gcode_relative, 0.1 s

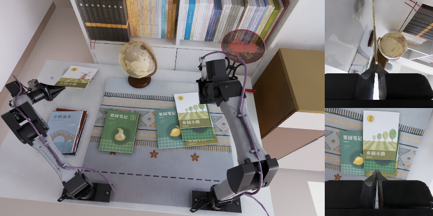R 368 -187 261, 57 13 -81, 23 -97 0, 0. L 478 513 103, 80 -53 -27, 32 2 95, 4. Camera -100 -35 966, 50 2 -87, 7 -100 2

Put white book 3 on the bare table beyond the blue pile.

T2 G91 G1 X-0.3 Y-0.2 Z-2.6 A0.0 B0.0 C0.0 S0.0
